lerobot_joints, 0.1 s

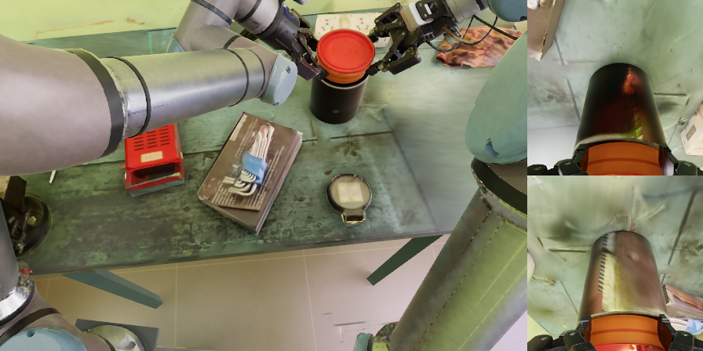R joints 76 -59 85 -92 -48 -122, 644 -138 153, -12 72 -68, -98 -17 -1, 70. L joints 61 -61 98 -157 -121 44, 627 -44 154, 12 -66 -74, 98 17 0, 73. Camera 62 -8 760, 43 8 -90, 11 -99 -4
{"right_j1.pos": 76.3, "right_j2.pos": -59.2, "right_j3.pos": 84.5, "right_j4.pos": -92.3, "right_j5.pos": -47.9, "right_j6.pos": -121.9, "right_grip.pos": 80, "left_j1.pos": 61.2, "left_j2.pos": -60.6, "left_j3.pos": 98.4, "left_j4.pos": -157.2, "left_j5.pos": -121.2, "left_j6.pos": 43.7, "left_grip.pos": 83}

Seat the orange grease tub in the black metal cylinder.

{"right_j1.pos": 76.1, "right_j2.pos": -58.6, "right_j3.pos": 84.0, "right_j4.pos": -91.1, "right_j5.pos": -47.9, "right_j6.pos": -122.9, "right_grip.pos": 100, "left_j1.pos": 61.5, "left_j2.pos": -60.6, "left_j3.pos": 98.7, "left_j4.pos": -157.3, "left_j5.pos": -121.3, "left_j6.pos": 44.0, "left_grip.pos": 100}
